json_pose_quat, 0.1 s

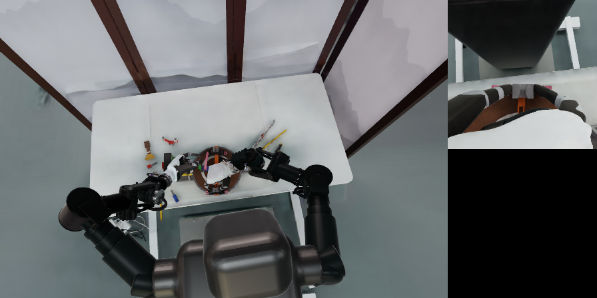R 300 49 97, -52 2 -86, 6 100 -1, 22, tips -30 132 183, -35 170 191, -34 130 137, -57 133 135, -75 133 133. L 403 98 226, 30 -95 6, 82 22 -52, 26, tips 47 128 182, 54 170 190, 48 129 136, 70 130 131, 89 132 128. Camera 40 19 1244, 36 -2 -93, -8 -100 -2
{"right": {"position": [0.300, 0.049, 0.097], "rotation": [0.268, -0.030, -0.963, -0.003], "gripper": 0.022, "thumb": [-0.030, 0.132, 0.183], "index": [-0.035, 0.170, 0.191], "middle": [-0.034, 0.130, 0.137], "ring": [-0.057, 0.133, 0.135], "little": [-0.075, 0.133, 0.133]}, "left": {"position": [0.403, 0.098, 0.226], "rotation": [0.450, 0.241, 0.640, -0.574], "gripper": 0.026, "thumb": [0.047, 0.128, 0.182], "index": [0.054, 0.170, 0.190], "middle": [0.048, 0.129, 0.136], "ring": [0.070, 0.130, 0.131], "little": [0.089, 0.132, 0.128]}}

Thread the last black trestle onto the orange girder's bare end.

{"right": {"position": [0.304, 0.049, 0.098], "rotation": [0.266, -0.031, -0.964, -0.004], "gripper": 0.000, "thumb": [-0.030, 0.131, 0.183]}, "left": {"rotation": [0.450, 0.240, 0.640, -0.574], "gripper": 0.027, "thumb": [0.047, 0.129, 0.181], "index": [0.054, 0.170, 0.189], "ring": [0.069, 0.130, 0.131]}}
